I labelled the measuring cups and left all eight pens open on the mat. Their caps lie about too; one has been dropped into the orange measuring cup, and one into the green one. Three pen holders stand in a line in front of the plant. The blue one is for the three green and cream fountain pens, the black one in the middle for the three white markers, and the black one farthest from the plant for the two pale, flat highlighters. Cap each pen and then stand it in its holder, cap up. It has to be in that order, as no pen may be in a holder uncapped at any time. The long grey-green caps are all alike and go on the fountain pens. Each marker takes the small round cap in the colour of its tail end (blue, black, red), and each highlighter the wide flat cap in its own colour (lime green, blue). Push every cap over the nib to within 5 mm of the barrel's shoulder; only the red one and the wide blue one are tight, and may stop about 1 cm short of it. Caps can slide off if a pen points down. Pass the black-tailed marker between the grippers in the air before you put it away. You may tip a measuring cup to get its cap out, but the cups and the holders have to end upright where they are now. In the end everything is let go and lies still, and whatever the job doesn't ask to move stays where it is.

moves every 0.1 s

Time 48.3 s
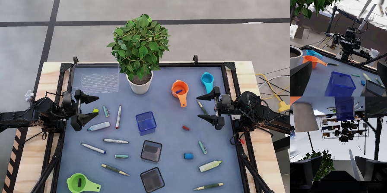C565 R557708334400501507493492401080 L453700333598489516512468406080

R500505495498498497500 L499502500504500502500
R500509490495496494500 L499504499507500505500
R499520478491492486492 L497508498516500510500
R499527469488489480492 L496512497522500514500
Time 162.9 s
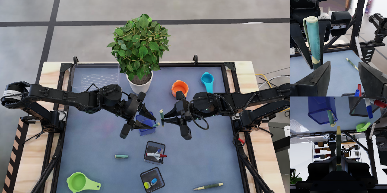C565 R516696318410544501495491401011 L507691308589525462465486408034

R471495536496544492490 L450528485497498539500
R471497536498544495490 L456538483500497541500
R473504532501539500490 L465550480504497541500
R477510527503533502490 L470559480507496540500
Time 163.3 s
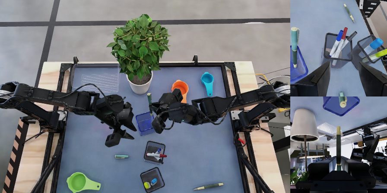C565 R506695330424548544446490417011 L491704302568565465479472406034

R484523517503523502490 L473565480511496539500
R489530509503516502490 L474564480514496538500
R495543501502508501490 L475560481516497534500
R499549496 L477556483517498531500
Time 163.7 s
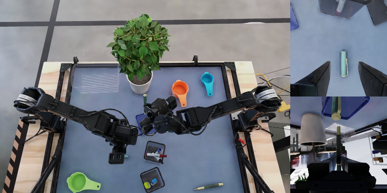C565 R501705335435543563428491432011 L480729294526595483496484401034

R501550494 L482543487514499524500
R501546494 L486532490511500517500
R502539495 L493517495507500509500
R502532496 L497509498504500504500
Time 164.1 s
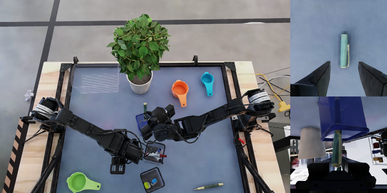C565 R501723332435542563428490432011 L474743290500600499498499400034

R502526497 L500502499
R502516498
R502510500500500499515
R502507500500500499515
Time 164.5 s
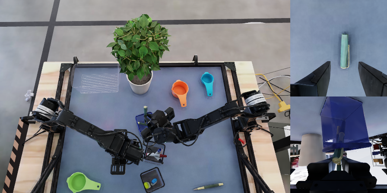C565 R501728331435543563428491432018 L474744290500600500499500400034

R501504500500500499512
R501504500
R501503500
R501503500
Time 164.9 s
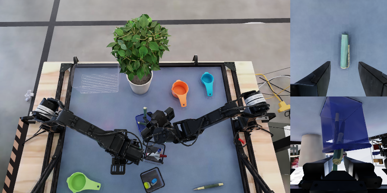C565 R501728331435543563428491432024 L474744290500600500499500400034

R501502500
R501502500
hold
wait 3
R502497498
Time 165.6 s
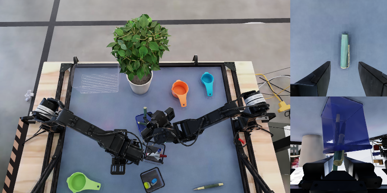C565 R502729331435543563428491432024 L474744290500600500499500400034

R504493496
R510484491500499499500
R514476487
R520466481499496496500
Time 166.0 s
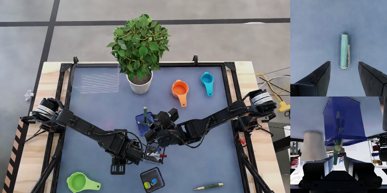C565 R506722327435545562429492430024 L474744290500600500499500400034

R524459476498492494500
R531459470496487490500
R535464465495484487500
R541474460494482483500
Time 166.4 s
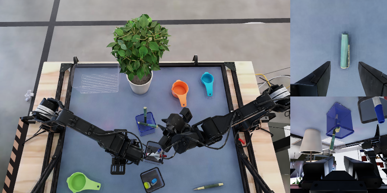C565 R516708316433556550439498421024 L474744290500600500499500400034

R544481456494481482500
R548492453494481481500
R549497451495482482500
R550501451495483481500
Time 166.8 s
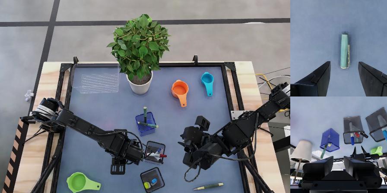C565 R537704295442577525465504407024 L474744290500600500499500400034

R551502451496483480500
R548509454496484480505
R545516456497485480505
R540529461497486480500
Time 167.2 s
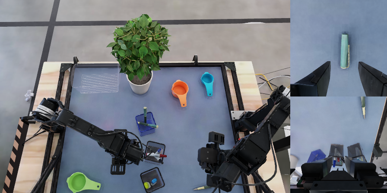C565 R556708277462592511487506401029 L474744290500600500499500400034

R537538464497486480500
R532549469498488479500
R530554471499488479500
R529556473500489480500
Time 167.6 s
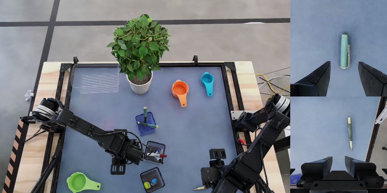C565 R569728264489599504505505400029 L474744290500600500499500400034

R528554473500489481500
R523544478501491484500
R519535482501494487500
R511521489500496492500
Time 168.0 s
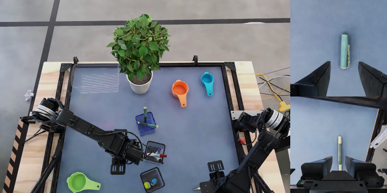C565 R578744257508600505516504401029 L474744290500600500499500400034

R506512494500498495500
R502504497
R500501498
hold
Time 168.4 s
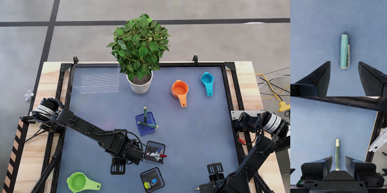C565 R579747255512599506518503402029 L474744290500600500499500400034

hold
hold
R497501499500500499500 L500504500
R494502499501500497500 L501508500
R487505499501500493500 L500515500
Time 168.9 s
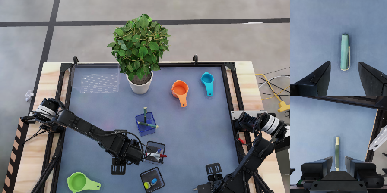C565 R577748255515599506517504402029 L474746290500600500499500400034

R482508500501499490500 L500519499499501500500
R482512500500500489500 L501522499
R484515500500500489500 L501523499
R491514499500500492500 L500517500
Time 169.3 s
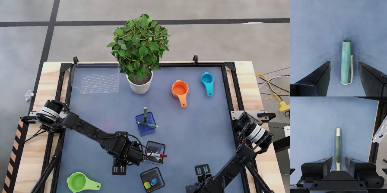C565 R571753255529595507518502402029 L475754290500600500498500400034

R496512500500500496500 L500511500
R501508500500500499486 L500505500500501500466
R501505500500500500486 L500503500500501500466
R501502500500500500477 L500501500500500500478
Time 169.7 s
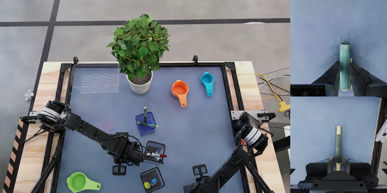C565 R570756255531595507518501402014 L475756290500600500498500400011

R500500500500500500484 L499500500500500500490
R500500500500500500490 L499500500500500500490
R500500499499500500490 L499501500500500501490
R501500500500500500490
hold
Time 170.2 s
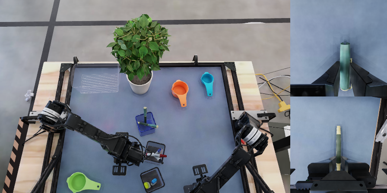C565 R571756255531595506518501402011 L475756290500600500498500400011

hold
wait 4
R499495500 L500495500
R499491501 L500491500500499499490
R495482507495500503490 L504482500498494496490
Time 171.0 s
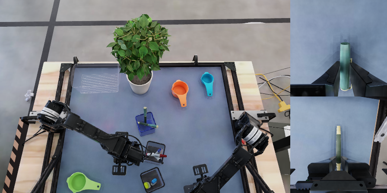C565 R571754255531595506518501402011 L474755290500600500498500400011

R490475512491499507490 L507474502496488494490
R481467523486499514490 L513467505492478491490
R474463530482499520490 L516463506489471488490
R467461539480500527490 L520463508484464486490
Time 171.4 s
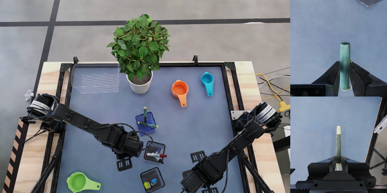C565 R562740265510598485520484403011 L480741292516598491531487406011

R464462542480499531490 L522464509481461486490
R462461544484500535490 L523464509478461487490
R462460546488501537490 L523463509476461487490
R462460545493502539490 L522463509474463487490
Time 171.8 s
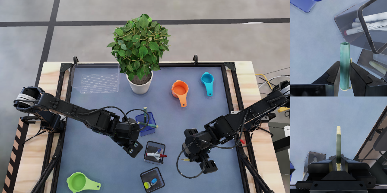C565 R546724283463586465530476408011 L489727296542588479569454444011

R462460546496503540490 L522464509472465488490
R463460545501504540490 L522463509470468489490
R464460546504506539490 L521463509469470489490
R471465537505506533490 L522463510467472490490
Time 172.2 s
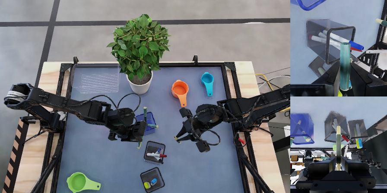C565 R531708301422555470533495406011 L498714299567569472572431502011

R476472531506506527490 L522463510466474490490
R485483519505505518490 L521462510464477490490
R492490512503503511490 L521462509463479490490
R497496505501501504490 L521462510463482490490
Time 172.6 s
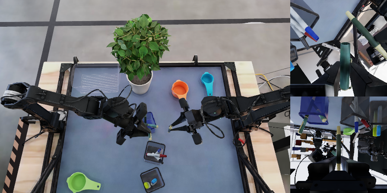C565 R525701308410537477527507404011 L507699303585543469553438558011

R499498502 L520462510462484490490
L520463510462488489490
L520463510462490489490
L517467508467494490490
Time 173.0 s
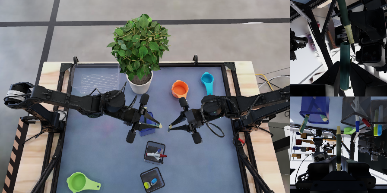C565 R525701308410537477527507404011 L515687306594517470534466588011

L514472507472497492490
L510480505481499494490
L507486504487499496490
L503493502494500498490
